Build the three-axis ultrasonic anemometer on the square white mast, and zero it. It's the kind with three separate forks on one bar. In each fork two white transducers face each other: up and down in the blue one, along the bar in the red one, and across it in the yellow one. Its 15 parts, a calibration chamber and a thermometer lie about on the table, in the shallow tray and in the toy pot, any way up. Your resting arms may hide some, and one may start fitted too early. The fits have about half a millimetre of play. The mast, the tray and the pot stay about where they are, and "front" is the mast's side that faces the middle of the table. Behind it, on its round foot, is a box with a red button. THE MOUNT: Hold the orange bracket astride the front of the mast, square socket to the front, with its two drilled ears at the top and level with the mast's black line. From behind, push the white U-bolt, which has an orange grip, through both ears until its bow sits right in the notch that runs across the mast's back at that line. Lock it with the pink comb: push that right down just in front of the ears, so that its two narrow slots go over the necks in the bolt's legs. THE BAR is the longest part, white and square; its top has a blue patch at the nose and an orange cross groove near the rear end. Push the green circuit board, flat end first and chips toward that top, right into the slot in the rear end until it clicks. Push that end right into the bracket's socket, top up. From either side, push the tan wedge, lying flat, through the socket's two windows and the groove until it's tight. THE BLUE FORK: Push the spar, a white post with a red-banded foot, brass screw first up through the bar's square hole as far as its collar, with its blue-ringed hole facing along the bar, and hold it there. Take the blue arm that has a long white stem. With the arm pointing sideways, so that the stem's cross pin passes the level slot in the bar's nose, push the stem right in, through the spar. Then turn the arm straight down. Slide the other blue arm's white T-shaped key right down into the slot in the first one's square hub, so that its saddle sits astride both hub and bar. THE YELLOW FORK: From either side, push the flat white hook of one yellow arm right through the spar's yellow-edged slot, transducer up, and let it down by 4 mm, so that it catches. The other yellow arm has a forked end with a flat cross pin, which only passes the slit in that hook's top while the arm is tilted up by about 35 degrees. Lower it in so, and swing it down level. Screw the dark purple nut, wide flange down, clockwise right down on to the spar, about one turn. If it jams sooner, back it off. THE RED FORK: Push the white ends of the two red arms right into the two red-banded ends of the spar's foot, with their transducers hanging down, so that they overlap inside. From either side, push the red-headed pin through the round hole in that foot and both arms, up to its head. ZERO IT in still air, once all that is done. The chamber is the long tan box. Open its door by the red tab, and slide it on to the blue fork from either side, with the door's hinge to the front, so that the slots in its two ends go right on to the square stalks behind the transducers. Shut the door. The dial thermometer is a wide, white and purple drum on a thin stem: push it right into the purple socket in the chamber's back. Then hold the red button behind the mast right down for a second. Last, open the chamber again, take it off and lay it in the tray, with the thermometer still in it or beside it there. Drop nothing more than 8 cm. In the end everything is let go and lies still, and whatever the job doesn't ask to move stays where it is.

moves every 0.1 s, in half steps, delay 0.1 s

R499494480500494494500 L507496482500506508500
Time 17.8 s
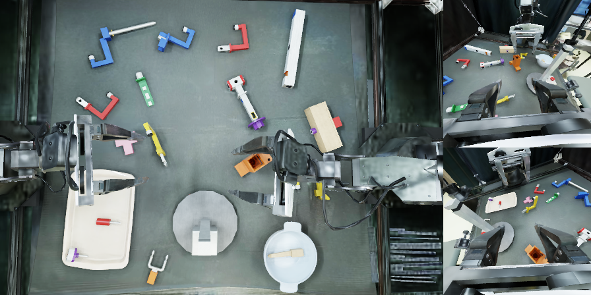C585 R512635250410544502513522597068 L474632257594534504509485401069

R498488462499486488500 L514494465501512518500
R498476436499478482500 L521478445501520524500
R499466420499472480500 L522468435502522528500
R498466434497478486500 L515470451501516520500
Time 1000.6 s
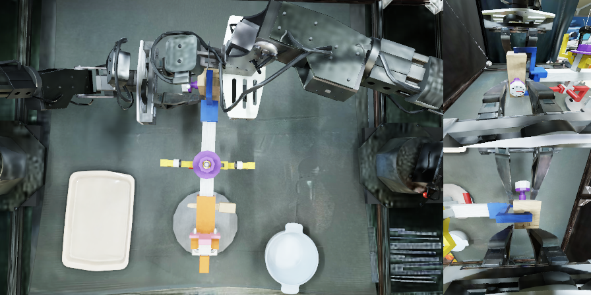C585 R513628289487599500504501600027 L501631291600495496496497400037

R495520488 L500496498
R495514488 L500494500
R495510490
R495508488 L500496500
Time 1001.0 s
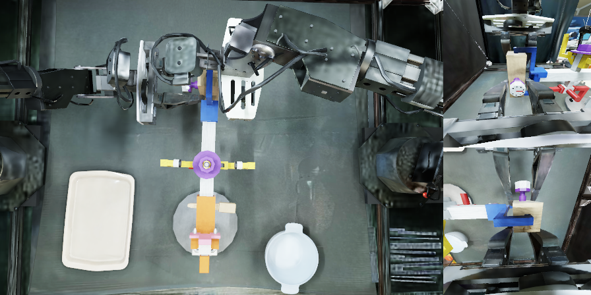C585 R512630289487599500505501600027 L501631291600495496496497400037

R497508488 L500496498
R497508490 L500496500
R495506490
R495504490
R495504490 L500496500
R495504490 L500496498
R495504488 L500496498
R495504488
R495504490
R495504490 L500496498
R495504490 L500496498
R495504490 L500494500
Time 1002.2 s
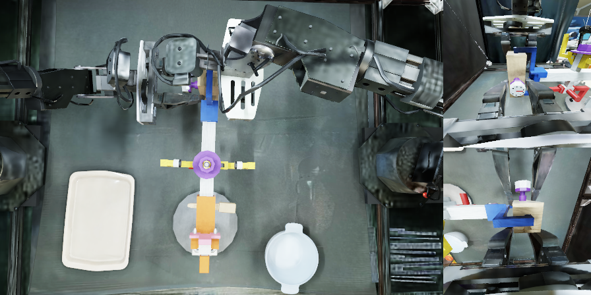C585 R512630289487599500505501600027 L501631291600495496496497400037

R495504488 L500496500
R495502488 L500494500
R495504490
R495504490
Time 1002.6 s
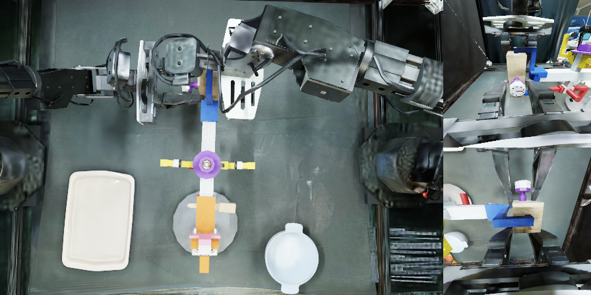C585 R512630289487599500505501600027 L501631291600495496496497400037

R495504490
R495504490
R495504490 L500496500
R495502490
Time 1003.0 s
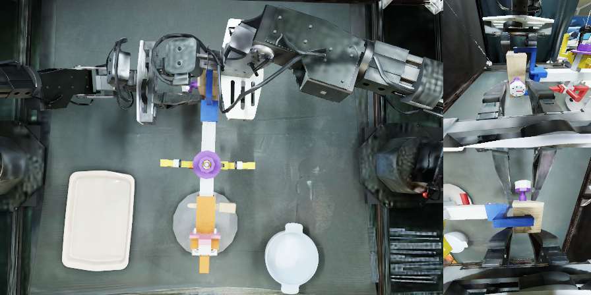C585 R512630289487599500505501600027 L501631291600495496496497400037

R495502490 L500496500
R498502492
R496504492
R498502492
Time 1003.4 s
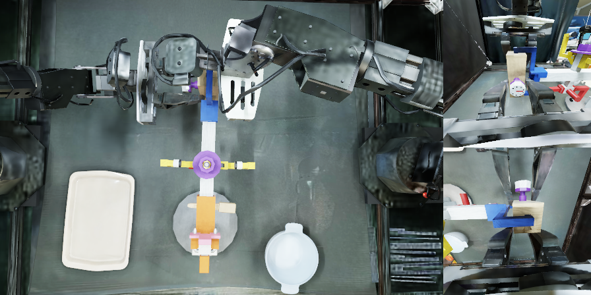C585 R512630289487599500505501600027 L501631291600495496496497400037

R495502490
R496504492
R498502492
R495502490
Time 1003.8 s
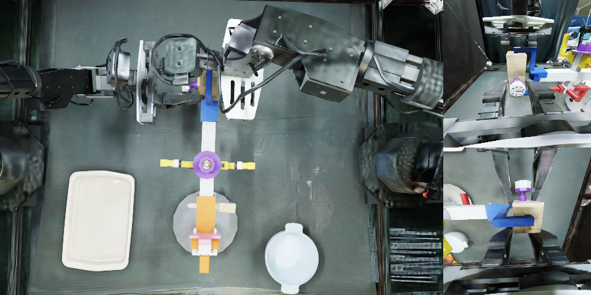C585 R512630289487599500505501600027 L501631291600495496496498400037

R496504492
R498502492
R498502492
R498502492
R498502492
R496504492
R495504486
R493504482
R495502482
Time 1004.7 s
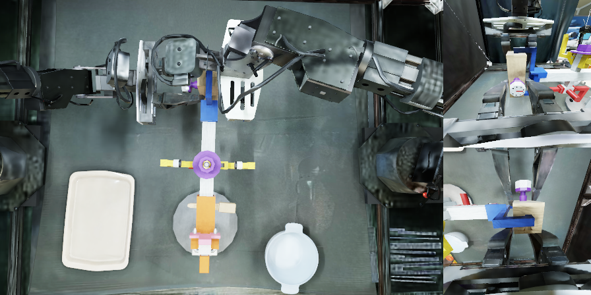C585 R512630289487599500505501600027 L501631291600494496496498400037

R495502484
R495504486498496502472
R493500488498496502472
R495500490500496502485
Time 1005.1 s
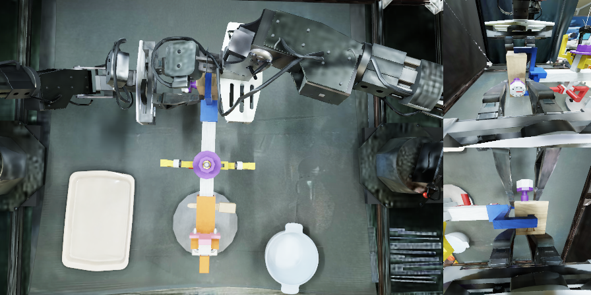C585 R512631288487599499506502600011 L501631291600494496496498400037

R496500494500496502493
R498500494500496500493
R496498494500496502493
R496500494
R498498496
R496498494
R496498494
R496498494
R498498496
R498498496
R498498494
R496498494
R496498496
R496498496
R498498494
R496498494
R496498496
R502498498500482502493
R506498502498464502493
R508498504496454504493
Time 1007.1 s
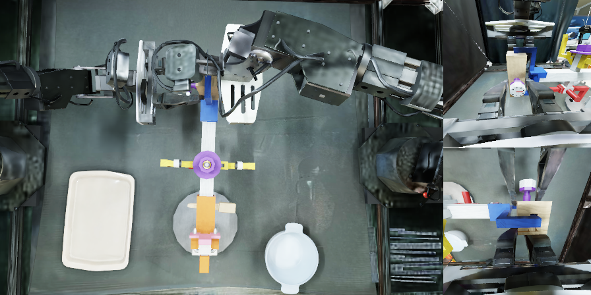C585 R513631288487599498499502600007 L501631291600494496496498400037

R508498506496454504493
R508498508496454502493
R508496508496454502493
R507496510496456502493
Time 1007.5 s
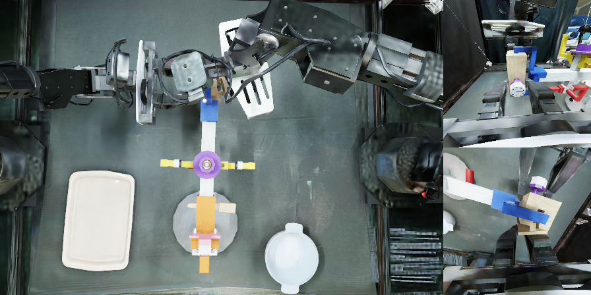C585 R515631289488599493470503595007 L501631291600495496496498400037

R507496510496456502493
R507496512496456502493
R507496512496454502493
R505496514496454502493
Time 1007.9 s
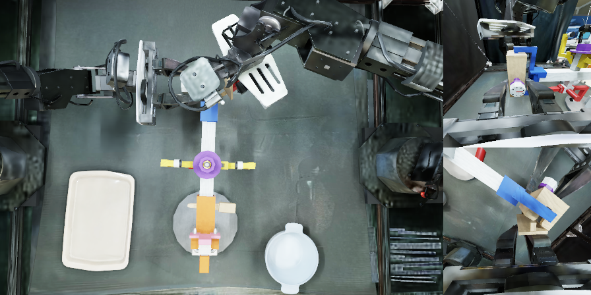C585 R516631291490599488445505583007 L501631291600495496496499400037

R505496514496456502493
R503498514498456502493
R501496514498456500493
R501498514496456500493
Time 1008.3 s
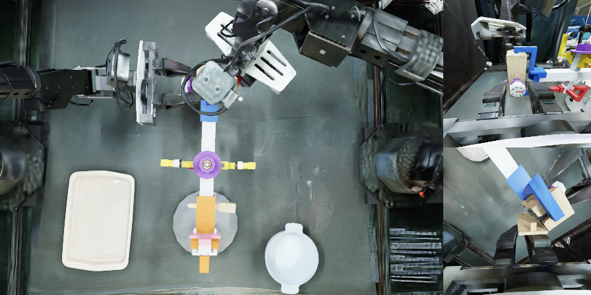C585 R517631294493598483424505564007 L501631291600494496496499400037

R501498512496454500493
R501498514498454502493
R499498514498456502493
R499496514498456500493 L500498504
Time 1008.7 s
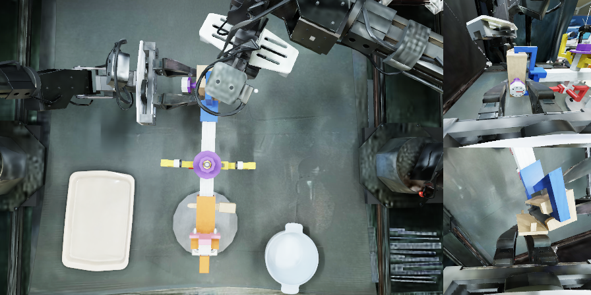C585 R517631296497598480409506540007 L501631291600494496496498400037

R497498514498454500493
R495496514498454500493
R495498512498454502493
R495498514498454500493
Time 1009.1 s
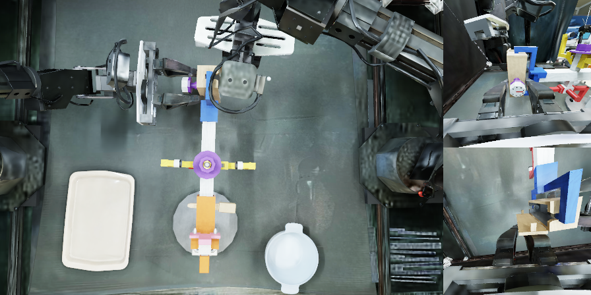C585 R516631299503598478401506513007 L501631291600494496496499400037

R493498514498456500493
R493498512498456500493
R493498510498456502493
R491498511500454502493
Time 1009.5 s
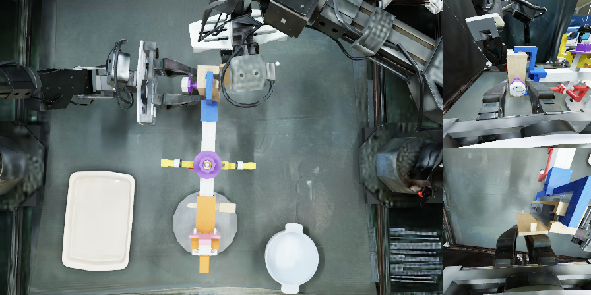C585 R515631301508597478401505485007 L501631291600494496496498400037

R491498513500456500493
R494496506500472500493
R496496502502488498493
R498496500
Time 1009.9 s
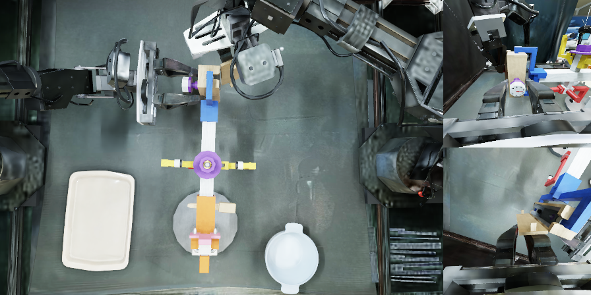C585 R514632302512597478407503464007 L501631291600494496495498400037

R498496500
R500496500
R498494500
R500494500
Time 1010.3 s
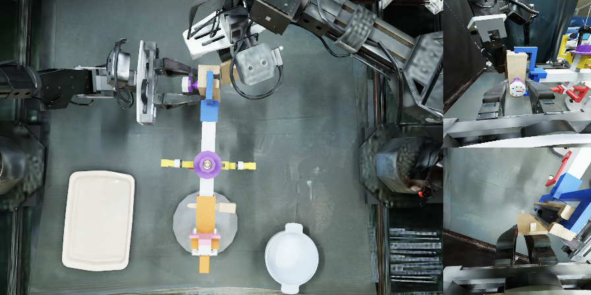C585 R514632302512597479407504463007 L501631291600494496496498400037

R500496500
R500494500
R500494498
R500494500
R500496500
R500496500
R500498500
R500500500500500500493
R500500500500500500521
R500500500500500500521
R502498500500500500516
R504494500
R504494498 L498504498
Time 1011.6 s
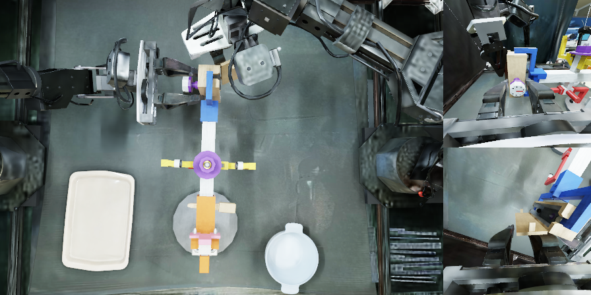C585 R513632303511597479407503463026 L501630291600494496495498400037

R506494498
R506494498
R506494498
R506496498
R506494498
R506494498
R506494498
R506494498
R506496498
R504496498
R504496498
R504496500
R504494498
R504494498
R504494498
R500476502
R498460506
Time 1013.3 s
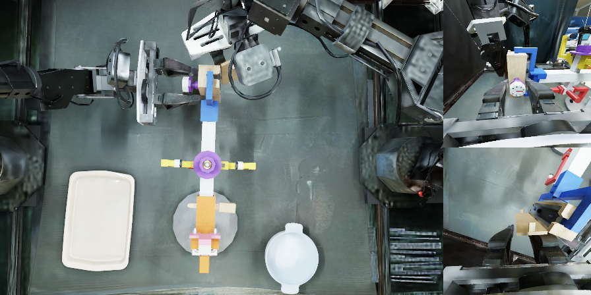C585 R513632302512597479407503463026 L501631291600494496496498400037

R493450514
R490452527
R503462544504500504500
R517470557506498508500
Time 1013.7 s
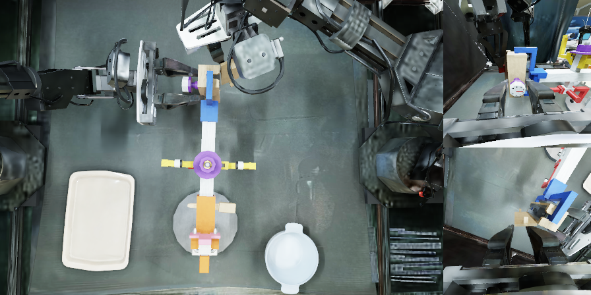C585 R512624302513597479408503460027 L501631291600494496496498400037

R519480553506502508500
R521480557508504508500
R521474551510502507500
R521474549510502507500
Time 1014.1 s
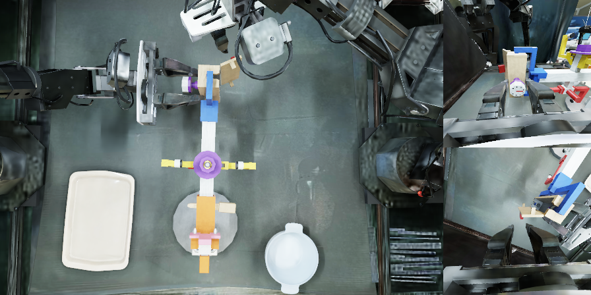C585 R513623307511597481410502457027 L501631291600494496496498400037

R521474547508502508500
R518480541506504508500
R516482533506506506500 L498500500
R514484527504506504500 L496498500
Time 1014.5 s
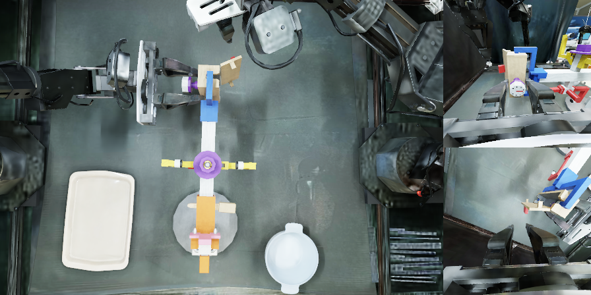C585 R515621311509598483411500455027 L501631291600494496496498400037

R513490521504506502500 L494498500
R511490521504506502500 L492498500
R511488521504506502500 L490498501
R511490521504506502500 L488498501
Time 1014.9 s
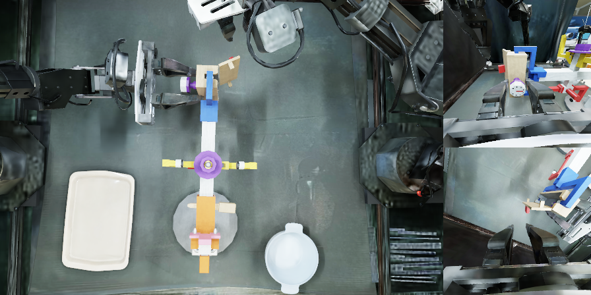C585 R515621311508598484411500455027 L500631291600494496496498400037

R511490521502506502500 L488498501
R511490521502506502500 L488496503
R511490521502506502500 L492498500
R511490523504506502500 L496494500
